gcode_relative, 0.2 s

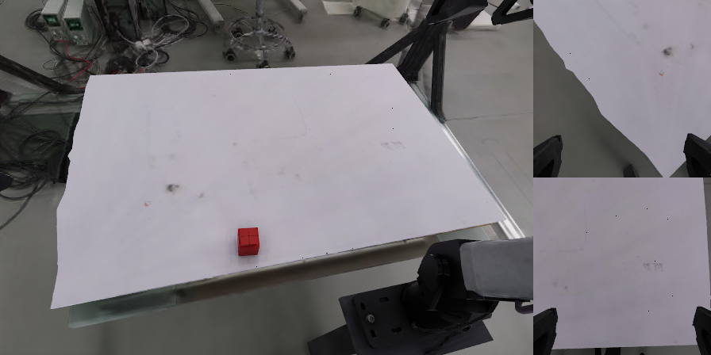R 273 -361 309, 48 -1 -88, -2 -100 -1, 90. L 218 216 182, 47 -42 -77, -63 -78 5, 80. Camera -24 -23 460, 53 -21 -82, -22 -97 11

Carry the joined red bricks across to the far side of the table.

T2 G91 G1 X-12.3 Y-35.0 Z-22.8 A-2.8 B-2.6 C-9.2 S74.0
